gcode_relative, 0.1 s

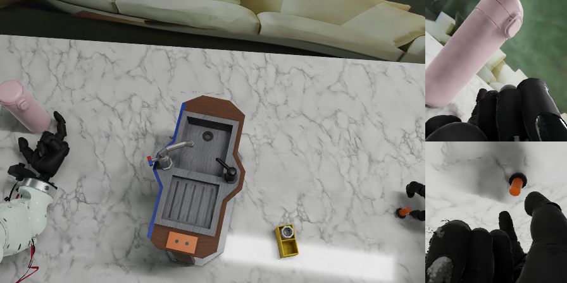R 433 -495 57, -14 66 -74, -98 3 22, 35, tips 11 -127 190, 9 -169 188, -10 -138 116, 11 -132 107, 20 -121 92. L 553 445 89, 71 71 -1, 71 -71 0, 84, tips -37 105 195, -31 207 200, -10 135 108, 3 134 100, 19 124 93. Camera 168 -31 1122, 34 3 -94, 8 -100 0

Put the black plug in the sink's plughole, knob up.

T1 G91 G1 X0.1 Y-1.2 Z-0.9 A1.3 B1.2 C-2.0 S34.4
T2 G91 G1 X0.0 Y0.0 Z0.0 A0.0 B0.0 C0.0 S86.4
